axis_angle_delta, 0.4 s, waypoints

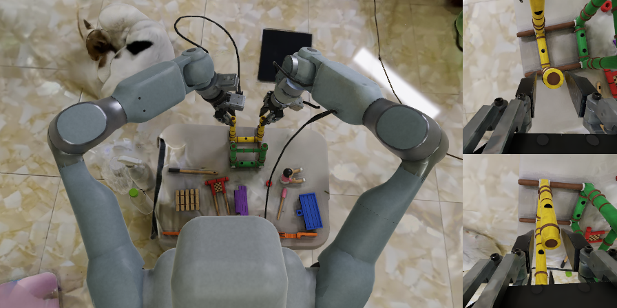R 535 -115 173, -5 33 -94, -99 -14 1, 33. L 534 -19 174, -5 -33 -94, -99 17 0, 33. Camera -4 -2 1285, 35 -1 -94, -1 -100 0

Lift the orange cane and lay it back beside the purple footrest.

right position: 0.2 -1.4 3.7; rotation: -0.30 0.20 -0.93 0.3; gripper: 3.4
left position: 0.3 1.3 3.8; rotation: -0.84 -0.27 0.48 0.1; gripper: 3.4
